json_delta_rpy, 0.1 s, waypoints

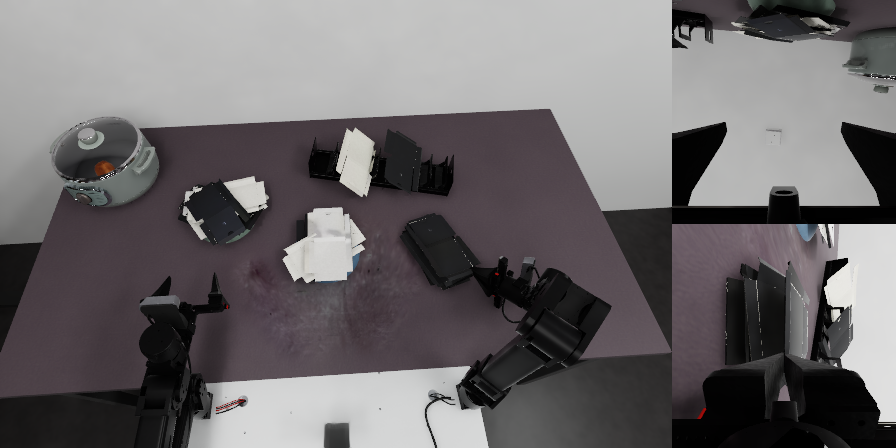R 294 -377 63, 69 60 -40, 39 14 91, 0. L 243 319 183, 99 0 -14, -1 100 -9, 106. Camera -97 -3 986, 51 -1 -86, -3 -100 -1

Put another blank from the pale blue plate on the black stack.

{"right": {"position": {"x": 0.0, "y": 0.0, "z": 0.1}, "rotation": {"roll": 0.1, "pitch": 0.1, "yaw": -0.2}}, "left": {"position": {"x": 0.0, "y": 0.1, "z": 0.1}}}
